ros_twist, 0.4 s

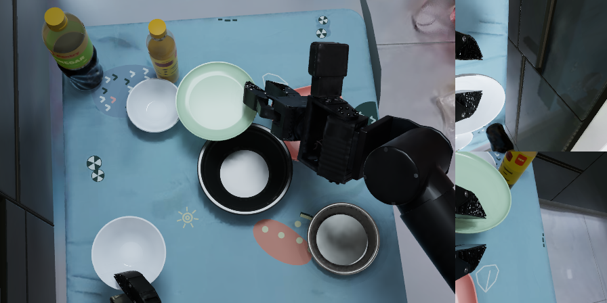R 540 -61 101, 62 36 -70, 9 -91 -39, 3. L 235 173 137, 65 53 -54, 74 -27 62, 5. Camera 163 23 1158, 25 -2 -97, -9 -100 0

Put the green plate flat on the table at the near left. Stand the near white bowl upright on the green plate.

right_twist: {linear: {x: -0.106, y: 0.048, z: 0.024}, angular: {x: 0.01, y: 0.00, z: -0.07}}
right_gripper: {position: 0.000}
left_twist: {linear: {x: -0.034, y: 0.032, z: 0.027}, angular: {x: 0.03, y: -0.06, z: 0.12}}
left_gripper: {position: 0.000}
